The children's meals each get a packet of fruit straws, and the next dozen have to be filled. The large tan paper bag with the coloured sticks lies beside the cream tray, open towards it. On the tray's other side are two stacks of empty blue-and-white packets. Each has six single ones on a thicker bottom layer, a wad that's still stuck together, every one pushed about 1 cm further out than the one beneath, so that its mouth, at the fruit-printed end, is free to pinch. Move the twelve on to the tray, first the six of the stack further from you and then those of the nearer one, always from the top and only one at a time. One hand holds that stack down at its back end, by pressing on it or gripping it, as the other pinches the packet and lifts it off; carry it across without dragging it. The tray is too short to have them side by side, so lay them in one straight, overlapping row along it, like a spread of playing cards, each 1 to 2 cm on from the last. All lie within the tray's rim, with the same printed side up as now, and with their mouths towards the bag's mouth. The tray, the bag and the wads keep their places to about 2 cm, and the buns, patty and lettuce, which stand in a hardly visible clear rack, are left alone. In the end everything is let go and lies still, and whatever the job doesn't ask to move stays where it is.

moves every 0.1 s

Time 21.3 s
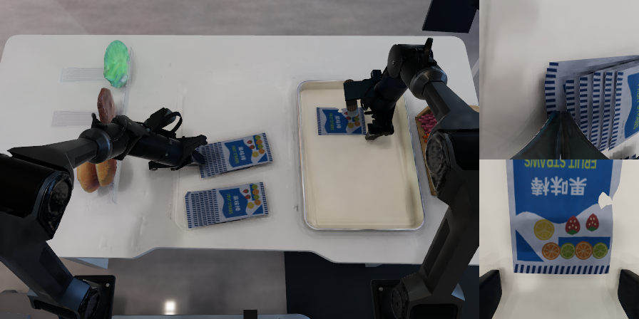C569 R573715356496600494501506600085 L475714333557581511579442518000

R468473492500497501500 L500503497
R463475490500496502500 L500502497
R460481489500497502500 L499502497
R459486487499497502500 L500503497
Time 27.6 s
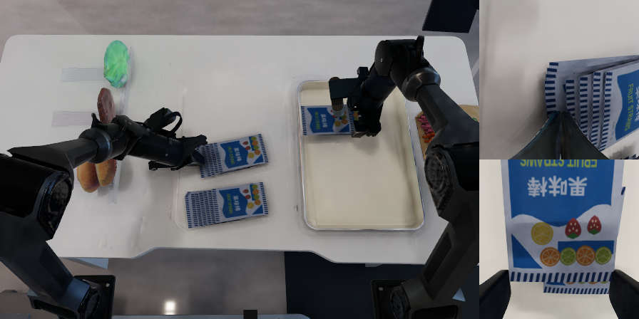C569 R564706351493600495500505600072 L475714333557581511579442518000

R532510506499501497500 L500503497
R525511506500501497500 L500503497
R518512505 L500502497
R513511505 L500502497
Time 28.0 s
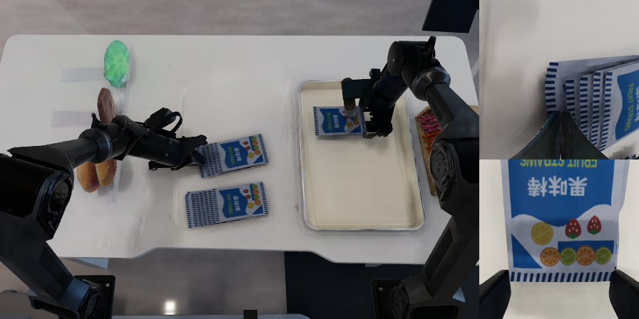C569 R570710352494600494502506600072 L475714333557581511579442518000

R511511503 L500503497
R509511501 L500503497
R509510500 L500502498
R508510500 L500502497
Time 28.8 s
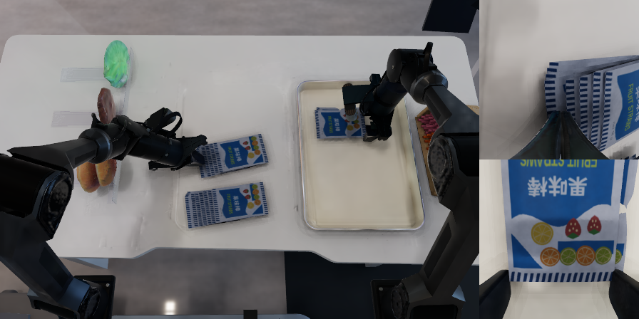C569 R572716353494600494502506600072 L475714333557581511579442518000

R506501500 L500502497
R506501499 L500503497
R506501499 L500502498
R504500499 L500502497
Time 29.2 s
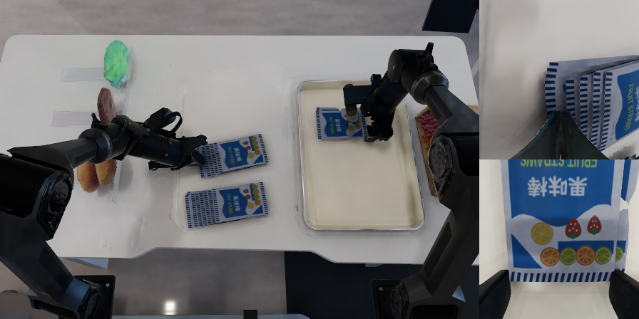C569 R573716353495600494502506600072 L475714333557581511579442518000

R503500500 L500503497
L500502498
L500502497
L500502497
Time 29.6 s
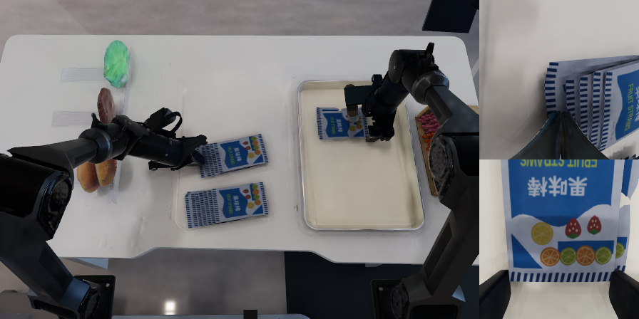C569 R574716353496600494502506600072 L475714333557581511579442518000

L500503497
L500503497
L500502497
R497495499500500500515 L500502497
R495490499500500500515 L500503497
R485483497500499501510 L500502498
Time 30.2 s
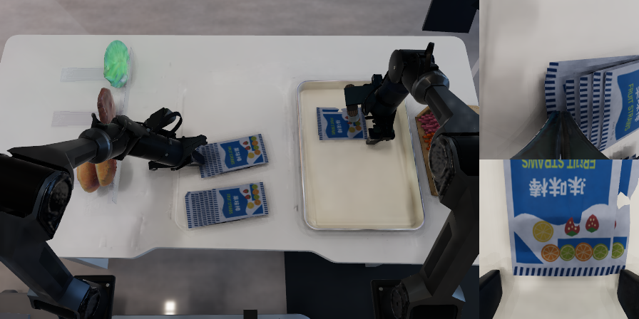C569 R573716353496600494501506600085 L475714333557581511579442518000

R477475495500498501500 L500502497
R467474493500497501500 L500502497
R461477492500496502500 L500503497
R458483491500496502500 L500502498
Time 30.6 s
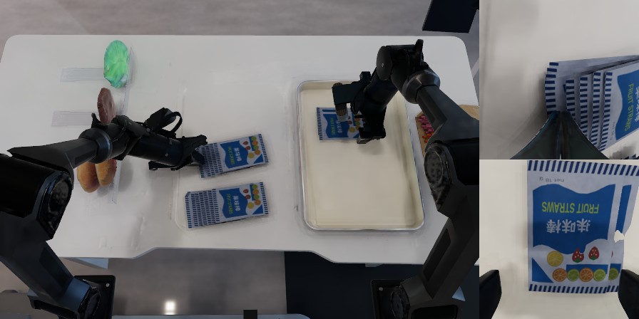C569 R565710351496600494497506600086 L475714333557581511579442518000

R457487490500497502500 L500502498
R456490490500497502500 L500502497
R456492489500497503500 L500502498
R456493489500497503500 L500503498
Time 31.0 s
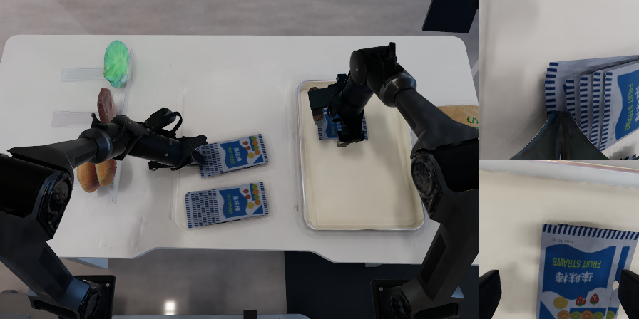C569 R554709349496600494492506600086 L475714333557581511579442518000

R455493488500497503500 L500502498
R455494488500498503500 L500502497
R455494489500498503500 L500502497
R455494490500497503500 L500503498
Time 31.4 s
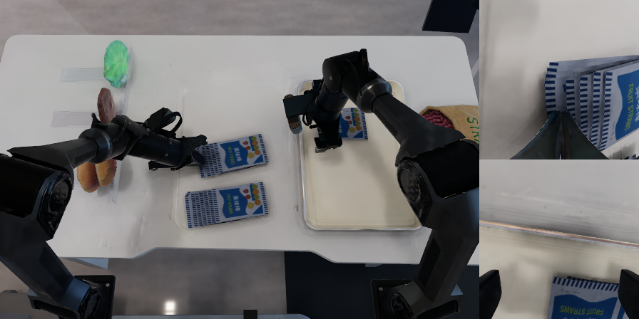C569 R539708345495600494487506599086 L475714333557581511579442518000

R455495490500497503500 L500503497
R455497489499497503500 L500502497
R456499488499497503500 L500502497
R460503489499498503500 L500503497
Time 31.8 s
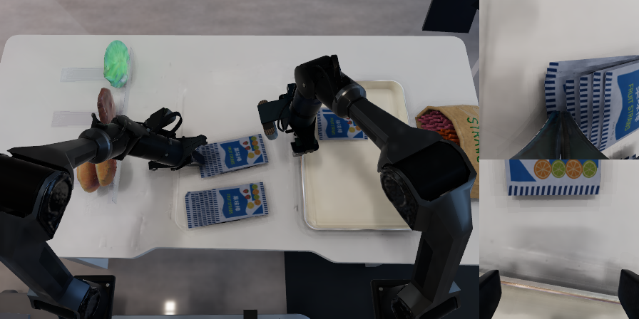C569 R527708343494600494482505598086 L475714333557581511579442518000

R465506490499498503500 L500503497
R471507493 L500502497
R476507495 L500502497
R479507497500500502500 L500503497
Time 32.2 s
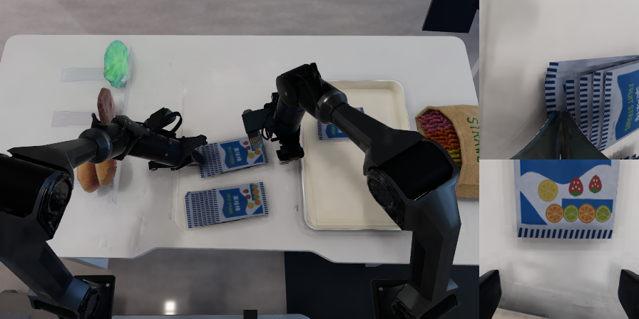C569 R520712340494599492480507598086 L475714333557581511579442518000

R482506499 L500502497
R484505499 L500502497
R486504500501501503500 L500502497
R486504500501501503500 L500503497
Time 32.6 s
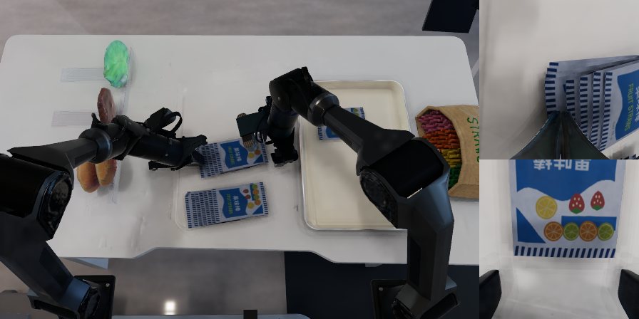C569 R518715340494599492479507598086 L475714333557581511579442518000

R487504499501501503500 L500503497
R488505498 L500502497
R490504498 L500502497
R492502497 L500503497
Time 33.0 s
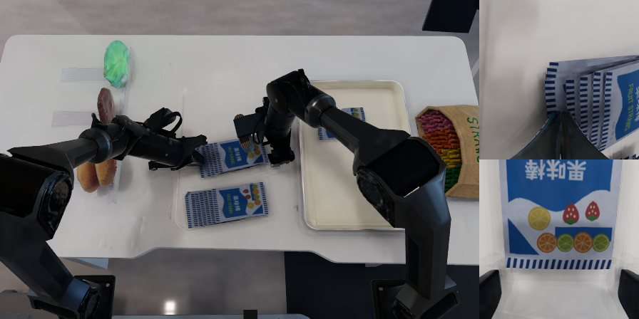C569 R516716340493599493479506598086 L475714333557581511579442518000

R493501497 L500503497
R493500497 L500502497
R493500496 L500502497
R493500496 L500503497
R495500497 L500503497
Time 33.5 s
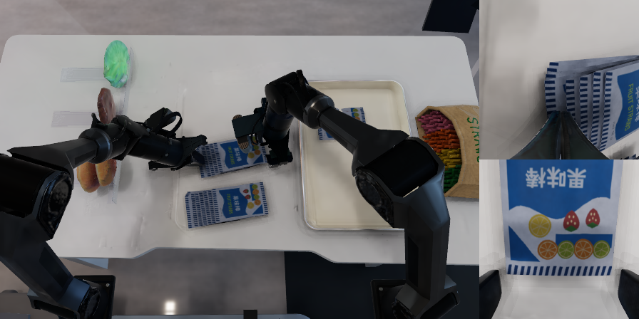C569 R515716340492599493480506598086 L475714333557581511579442518000

R497500498 L500502497
L500502497
L500502498
L500502497
L500503497
L500503498
R500499501500500500495 L500502497
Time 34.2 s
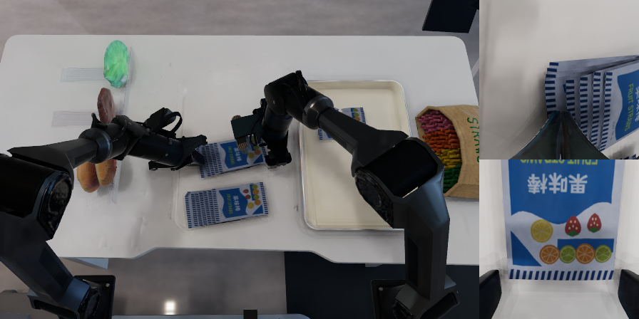C569 R514716339492599492480506598085 L475714333557581511579442518000

R500499501500500500495 L500502497
R500499501500500500490 L500503497
R500499501500500500490 L500502497
R500499501500500500490 L500502497
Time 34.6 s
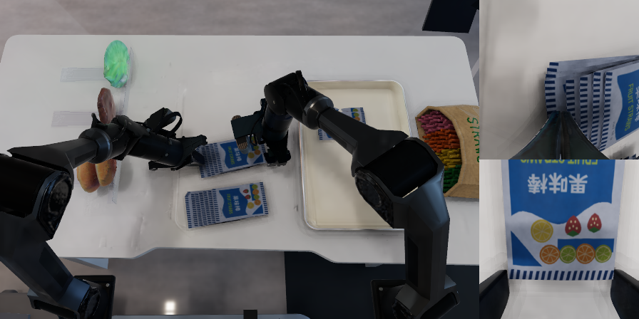C569 R514716339492599492480506598073 L475714333557581511579442518000

R500499501500500500490 L500502497
R501495501500500500490 L500503497
R502491502500500500495 L500503497
R509481503500501500495 L500502498
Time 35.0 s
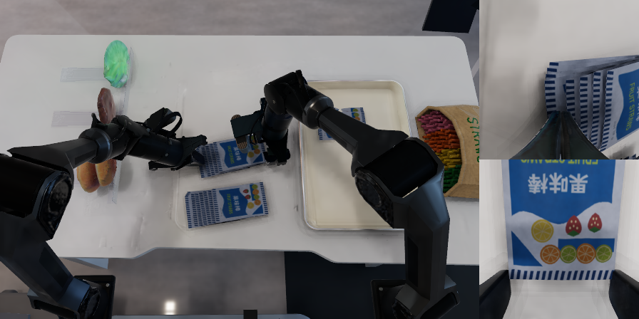C569 R514716340491599493480506598072 L475714333557581511579442518000

R516472503500502499495 L500502497
R527469506500504499505 L500502497
R536470508501505499500 L500503497
R543479510501505498500 L500503497
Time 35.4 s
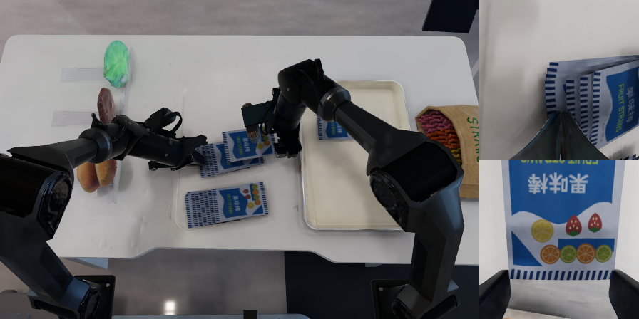C569 R521707341490599493485505599072 L475714333557581511579442518000

R547487508500504497500 L500502497
R550495506499503497500 L500502497
R551498505499502497500 L500503497
R551499506500502497500 L500503497
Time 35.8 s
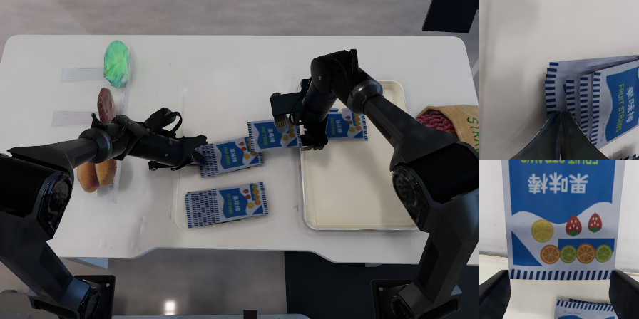C569 R535705344491599493490506599072 L475714333557581511579442518000

R550499506500503497500 L500502498
R549498507501503497500 L500502497
R549498508501503497500 L500502497
R549498508501502497500 L500503498
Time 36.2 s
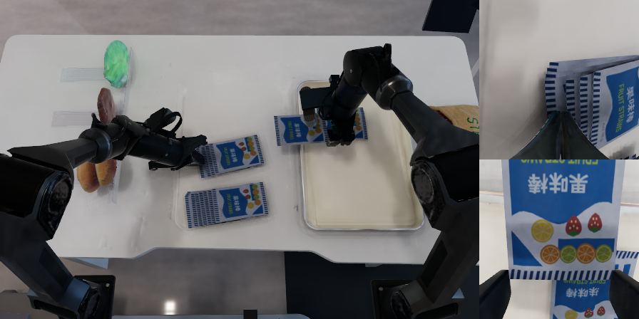C569 R550705346492599494495506600072 L475714333557581511579442518000

R549499507501502497500 L500503497
R547500506501502497500 L500502497
R545501505500503497500 L500503497
R539506505500502497500 L500502498
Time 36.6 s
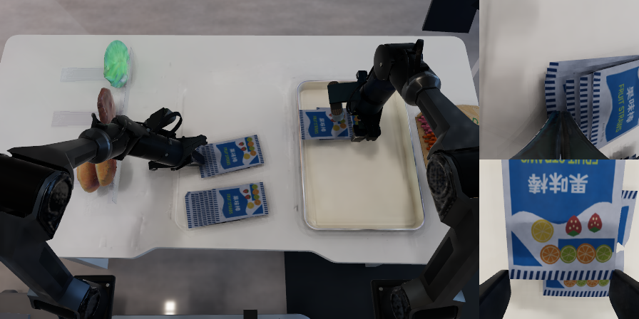C569 R563705348493600494500506600072 L475714333557581511579442518000

R533511504500502498500 L500502497
R526513503 L500503497
R520516501 L499503498
R515516500500500498500 L500502497
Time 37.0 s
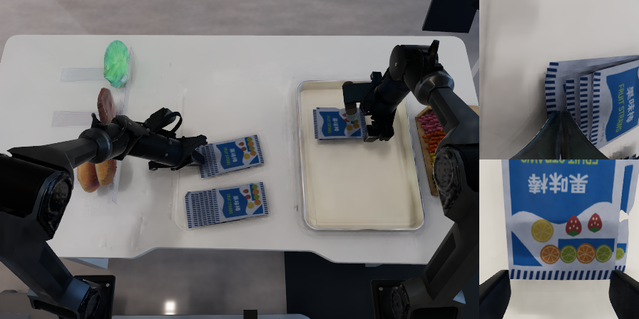C569 R570708349494600494502506600072 L475714333557581511579442518000

R512515500 L500502497
R510513499 L500503497
R509512499 L500503497
R508511499 L500502497
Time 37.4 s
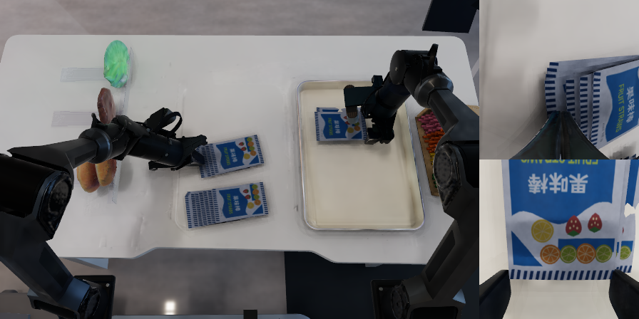C569 R571712349494600495503506600072 L475714333557581511579442518000

R508512499 L500502497
R508512499 L500503497
R507509498 L500503497
R506506498 L500502498
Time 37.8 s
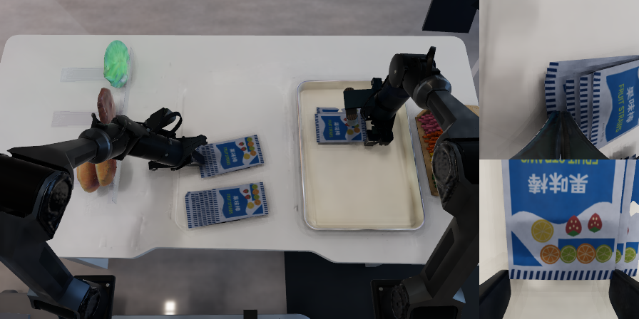C569 R572715350494600495503506600072 L475714333557581511579442518000

R506503498 L500502498
R506503498 L500502497
R506503498 L500503497
R505502498 L500503498
R503502499 L500502498
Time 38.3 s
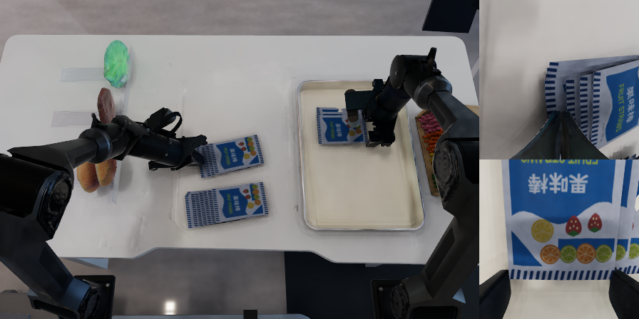C569 R573715349495600494502506600072 L475714333557581511579442518000

L500502497
L500502497
L500503497
L500503497
L500502498
L500502498
R497495499500500500515 L500502497
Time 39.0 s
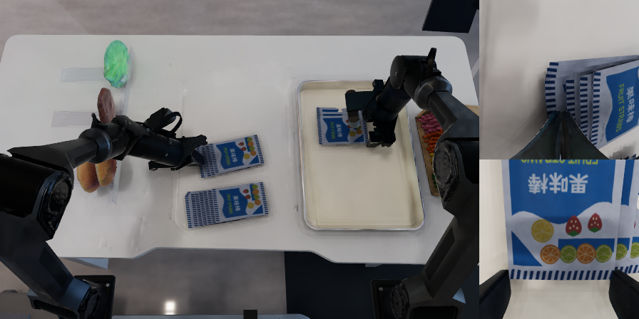C569 R573715349495600494502506600072 L475714333557581511579442518000

R495490499500500500515 L500502497
R484483497500499500510 L500503498
R475476496500498501500 L500503497
R465475494500496501500 L500502497
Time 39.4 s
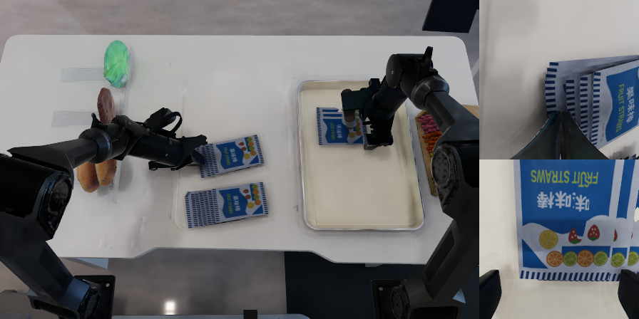C569 R570712348496600494500506600086 L475714333557581511579442518000

R460477494501496502500 L500502497
R457483493501496502500 L500503497
R455486493500497502500 L500503498
R454489493500497502500 L499503498
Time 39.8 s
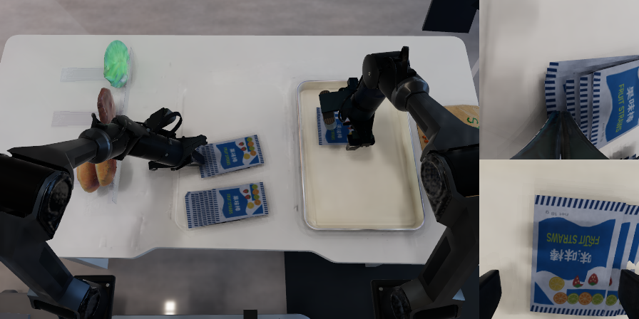C569 R559709347496600494495506600086 L475714333557581511579442518000

R454491492500497503500 L500502497
R454492492500497503500 L500502497
R453493492500497503500 L500503497
R453494492500498503500 L500503497
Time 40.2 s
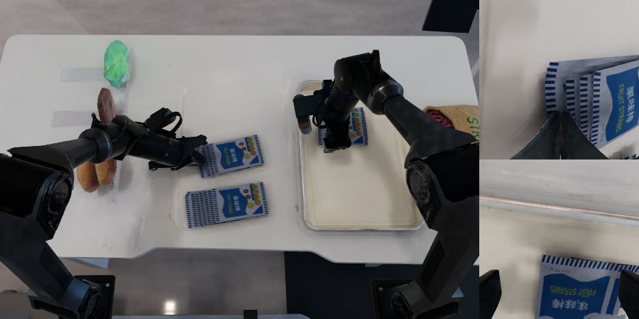C569 R544708345495600495489505599086 L475714333557581511579442518000

R453495491499498503500 L500502497
R453496490498498503500 L500502498
R453496490498497503500 L500502498
R455497490499497503500 L500503497
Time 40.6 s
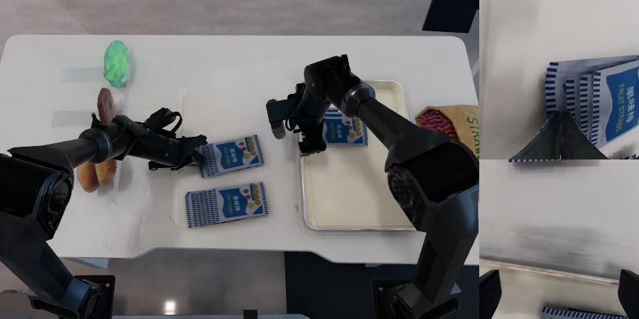C569 R531708343493600494485505599086 L475714333557581511579442518000

R456499490499497502500 L500503497
R460503491499498502500 L500502498
R464506492499498502500 L500502497
R471507493499498502500 L500502497
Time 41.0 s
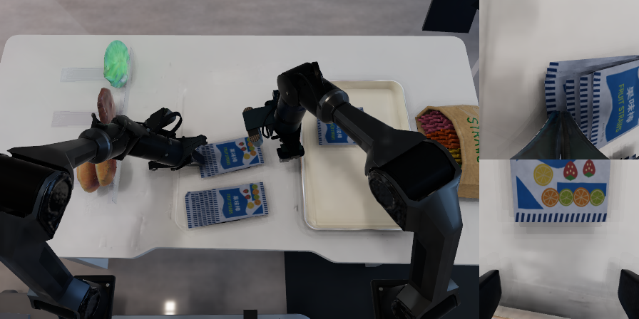C569 R521710341494600493482505598086 L475714333557581511579442518000

R476507495 L500503497
R480505497 L500503497
R482504499 L500502497
R483503500500501503500 L500502497
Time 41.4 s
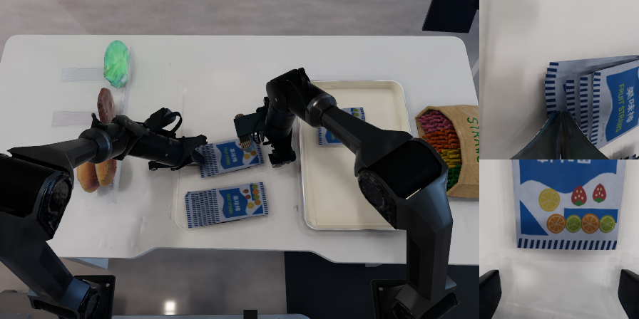C569 R516714339494599492480507598086 L475714333557581511579442518000

R485502500501501503500 L500503497
R486502500501501503500 L500503498
R486503499501501503500 L500502497
R487504499 L500502497
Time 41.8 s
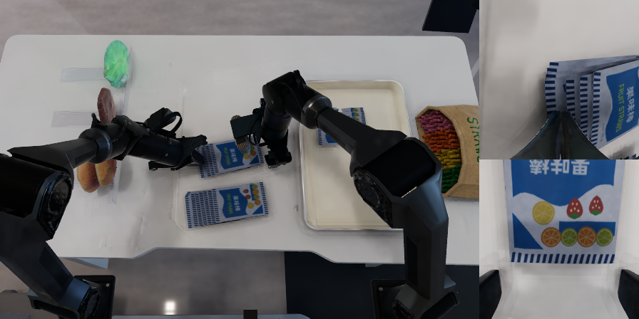C569 R515716340494600492480506598086 L475714333557581511579442518000

R489502498 L500502497
R491500498 L500503497
R492498498 L500503497
R492497498 L500502497
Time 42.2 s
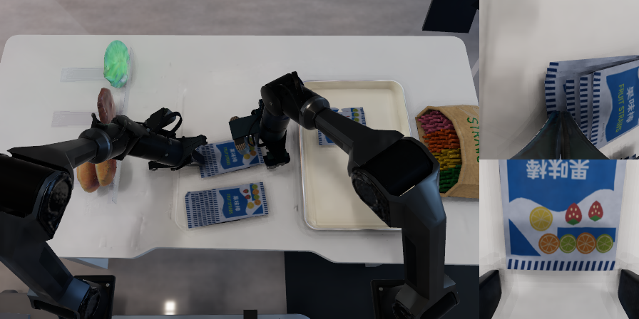C569 R514717340493599493480506598086 L475714333557581511579442518000

R492498498 L500502497
R492498498 L500502497
R493498498 L500502497
R496498500 L500503498
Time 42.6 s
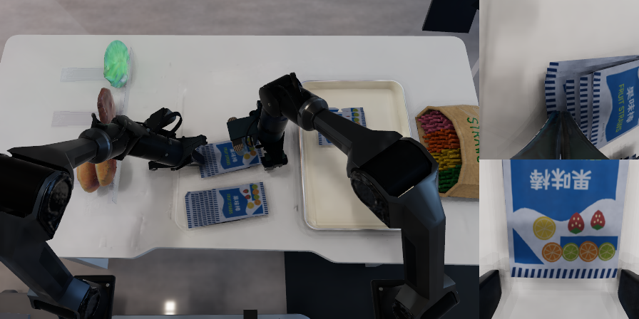C569 R512717339492599492480506598086 L475714333557581511579442518000

R498498501 L500503498
R499498501 L500502497
R499498502 L500502497
R499498501 L500503497
L500503497
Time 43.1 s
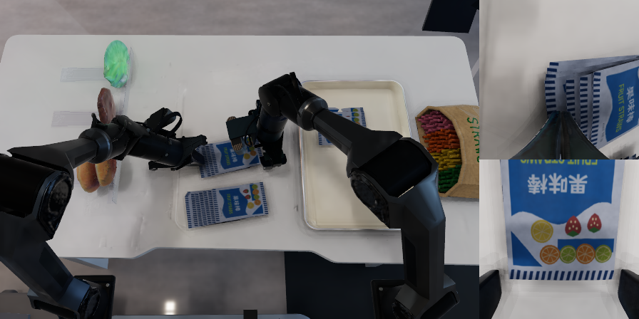C569 R512717339492599492481506598086 L475714333557581511579442518000

L500502498
L500502498
R500499500500500500495 L500503497
R500499501500500500495 L500502497
R500499501500500500490 L500502497
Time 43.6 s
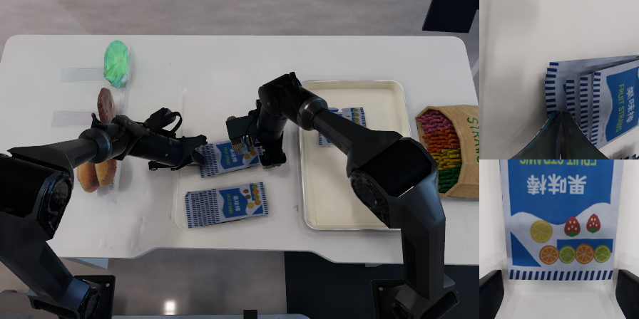C569 R512717339491599493481506598080 L475714333557581511579442518000

R500500501500500500490 L500502498
R501500500499500499490 L500503498
R501500500499500499490 L500502498
R502497500499500500490 L500502497
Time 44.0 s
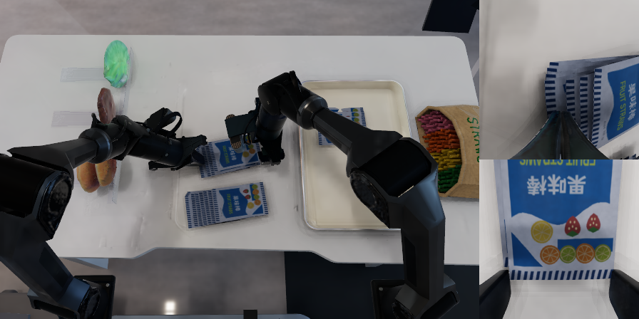C569 R511716340491599494481505598072 L475714333557581511579442518000

R504494499499500499495 L500503497
R510485499499501499495 L500502498
R515476500500502499495 L500502497
R525472503500502499505 L500502497
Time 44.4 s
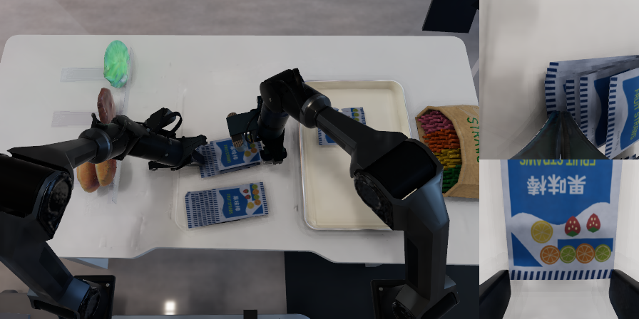C569 R512713339491599493481505598072 L475714333557581511579442518000

R533473505500503498500 L500502498
R540480505500504498500 L500503497
R544487503500503497500 L500502497
R546494503499503497500 L500502497
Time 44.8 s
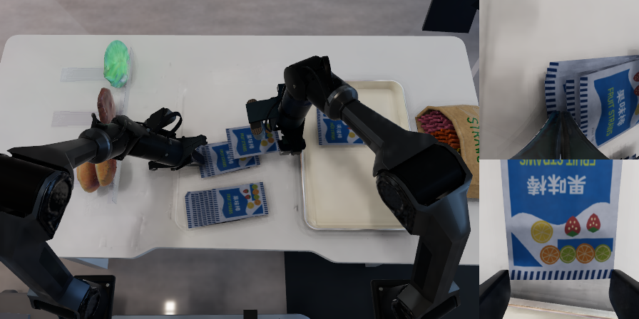C569 R521705341490599494486504599072 L475714333557581511579442518000

R547498503499503497500 L500503497
R548500503499503497500 L500502498
R547501502499502497500 L500502498
R546501503500502497500 L500503497
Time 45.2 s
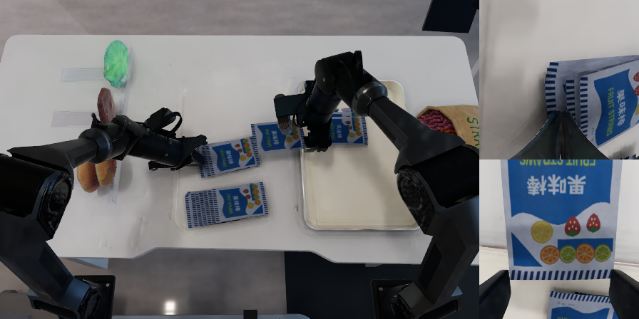C569 R537705342491599493491506599072 L475714333557581511579442518000

R546501504500502497500 L500503497
R546500504501502497500 L500502498
R546500504501502497500 L500502497
R545500504501502497500 L500502497
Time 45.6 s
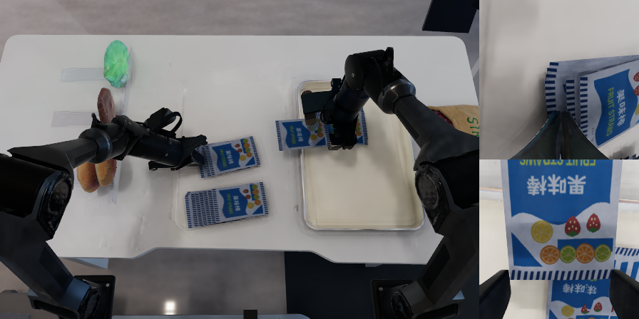C569 R550704343493600493495507600072 L475714333557581511579442518000

R545501504501503497500 L500502498
R545502504501503498500 L500503497
R544502504500503498500 L500502497
R540508504500502498500 L500502498
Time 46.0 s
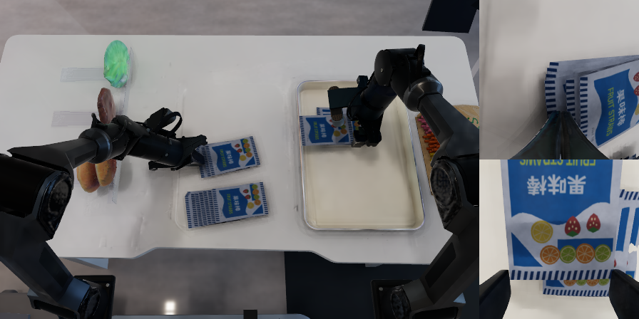C569 R562705345493600494500506600072 L475714333557581511579442518000

R534512502500501497500 L500503497
R527514501500501497500 L500502497
R520517500 L500502497
R516517499 L500502497
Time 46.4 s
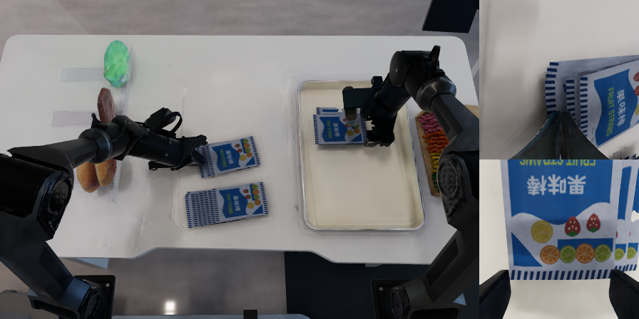C569 R570707346494600495503505600072 L475714333557581511579442518000

R513516498 L500503497
R511515498 L500502498
R509514498 L500502498
R508514498 L500502497
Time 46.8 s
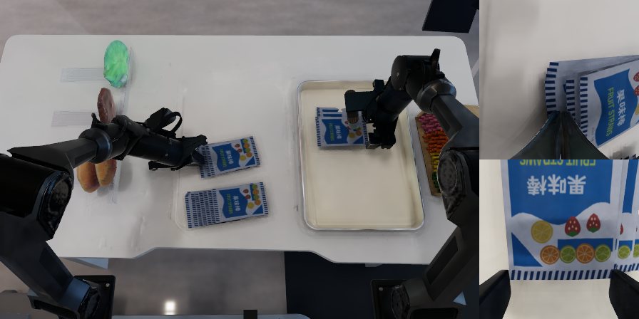C569 R571711346494600495503505600072 L475714333557581511579442518000

R508514498 L500503497
R508514497 L500503498
R507510497 L500502497
R506507497 L500502497
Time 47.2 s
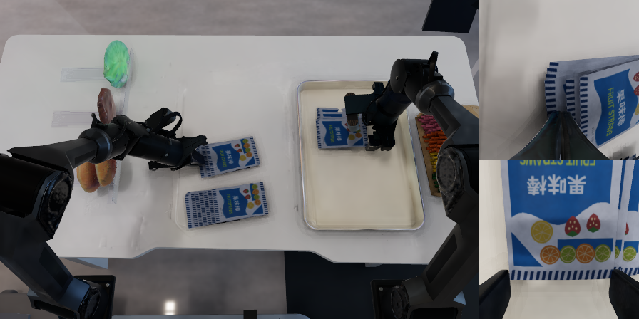C569 R572713346495600495503505600072 L475714333557581511579442518000

R506505497 L500503498
R506505497 L500503498
R505505497 L500502497
R505504497 L500502497
R503503498 L500503497
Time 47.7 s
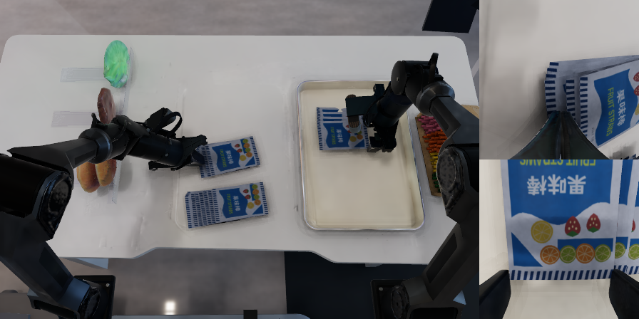C569 R573714346495600494502506600072 L475714333557581511579442518000

R502501499 L500502497
L500502497
L500503497
L500503497
L500502498
L500502497
R497495500500500500515 L500503497
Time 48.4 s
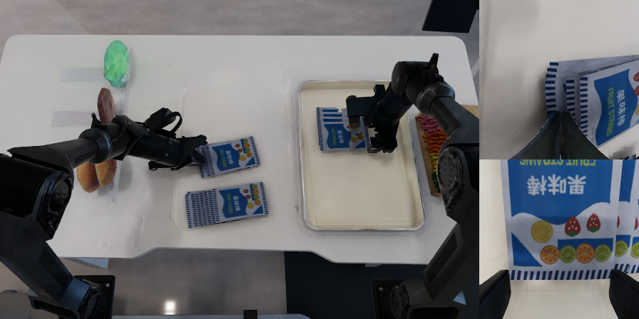C569 R574715345496600494502506600074 L475714333557581511579442518000

R494490499500500500515 L500502498
R483483498500499501510 L500502497
R473477498501498501500 L500502497
R462477496501496502500 L500503498
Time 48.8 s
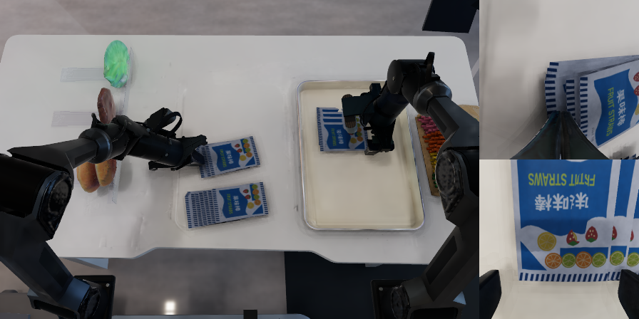C569 R571712345496600494501506600086 L475714333557581511579442518000

R457479496501496502500 L500503497
R455484495500497502500 L500502497
R453488495500497502500 L500502497
R452490495500497502500 L500502498
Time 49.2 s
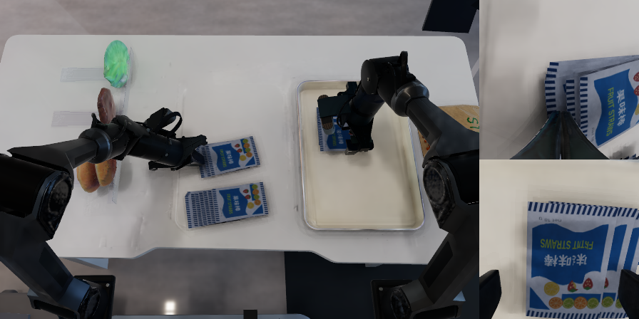C569 R556709344496600494494505600086 L475714333557581511579442518000

R452492495500497503500 L500503497
R452494494499497503500 L500502497
R452496493499498503500 L500502498
R452496492498498503500 L500503498
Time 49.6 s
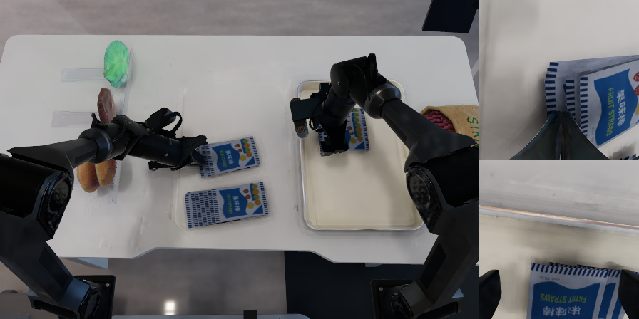C569 R544708343495600495490504599086 L475714333557581511579442518000

R452496492499497503500 L500502497
R452496492499497503500 L500502498
R452497492499497502500 L500503497
R453499492498497502500 L500503497
